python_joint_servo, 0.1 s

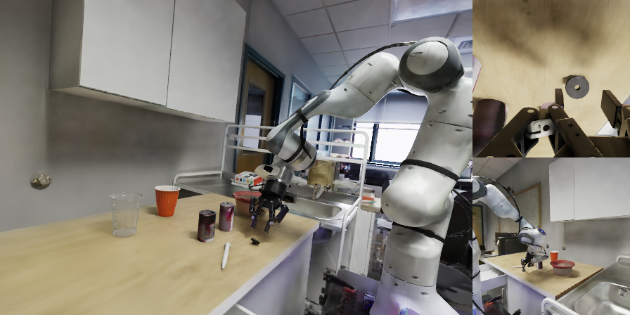R joints -21 -12 13 -151 48 124 -130, 400 68 198, 1 58 -81, -100 1 0, 46. Camera 85 741 464, 54 -84 -6, -83 -54 9
arm.servo_j([-0.359, -0.202, 0.232, -2.627, 0.833, 2.165, -2.261])
arm.gripper.move(0.046)

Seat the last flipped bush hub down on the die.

arm.servo_j([-0.360, -0.183, 0.224, -2.627, 0.857, 2.157, -2.289])
